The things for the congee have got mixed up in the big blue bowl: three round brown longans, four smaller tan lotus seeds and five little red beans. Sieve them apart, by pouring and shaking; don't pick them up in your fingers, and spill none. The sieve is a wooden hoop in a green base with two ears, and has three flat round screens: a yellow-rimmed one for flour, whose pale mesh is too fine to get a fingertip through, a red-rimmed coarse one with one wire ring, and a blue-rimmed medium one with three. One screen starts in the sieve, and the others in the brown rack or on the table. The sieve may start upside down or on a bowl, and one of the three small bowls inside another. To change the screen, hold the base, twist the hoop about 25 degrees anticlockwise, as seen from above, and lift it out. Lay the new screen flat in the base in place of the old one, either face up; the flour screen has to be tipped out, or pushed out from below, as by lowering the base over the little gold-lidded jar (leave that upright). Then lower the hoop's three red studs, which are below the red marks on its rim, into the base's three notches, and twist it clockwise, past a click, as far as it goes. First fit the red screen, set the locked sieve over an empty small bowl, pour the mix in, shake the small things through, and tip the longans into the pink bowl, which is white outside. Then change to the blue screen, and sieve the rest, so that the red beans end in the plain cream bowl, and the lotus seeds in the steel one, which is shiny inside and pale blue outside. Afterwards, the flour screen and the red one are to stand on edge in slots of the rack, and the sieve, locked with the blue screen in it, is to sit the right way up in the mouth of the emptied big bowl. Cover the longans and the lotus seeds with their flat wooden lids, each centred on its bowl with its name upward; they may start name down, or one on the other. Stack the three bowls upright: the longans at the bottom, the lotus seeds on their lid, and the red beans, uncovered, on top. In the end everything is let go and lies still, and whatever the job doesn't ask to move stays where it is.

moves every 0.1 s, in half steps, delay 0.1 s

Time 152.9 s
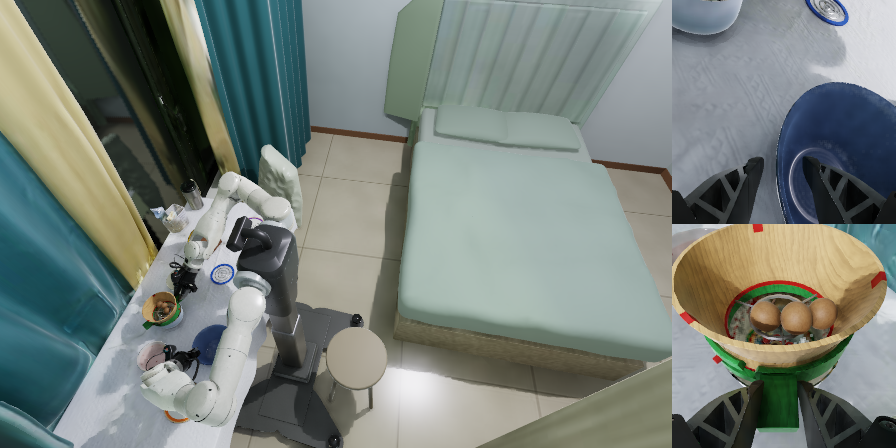C551 R327862434455571445423500564024e392776524 L358864375508573567588463529029e415774307

R498496506 L493484482
R449494434 L494496492
R483490475
R539494558
R522476539517500487490
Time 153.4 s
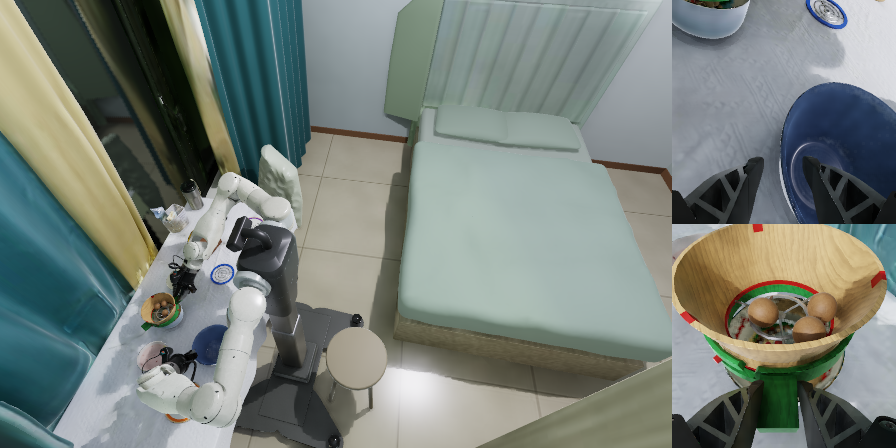C551 R327862435454570445423500564024e391775523 L357861373508573567588463530029e418775307

R479444469533498474490
R464418452537496474490
R471420479539500474490
R487448487523500487490
R499472476
